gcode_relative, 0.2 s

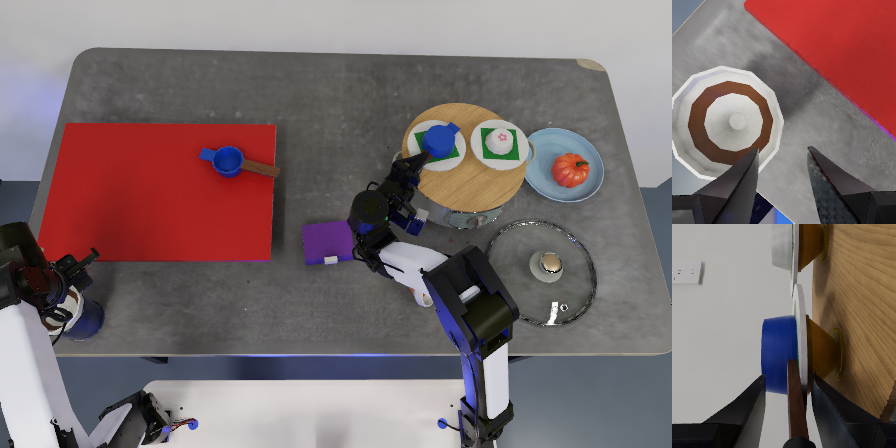R 468 -198 184, 74 -67 0, 1 1 -100, 27. L 216 427 184, 26 23 -94, 67 -74 0, 29. Camera -1 -3 993, 38 -3 -92, -1 -100 3

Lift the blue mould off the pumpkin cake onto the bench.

T1 G91 G1 X0.1 Y0.0 Z0.1 A0.0 B0.0 C0.0 S27.5
T2 G91 G1 X0.0 Y0.0 Z0.0 A0.0 B0.0 C0.0 S28.4
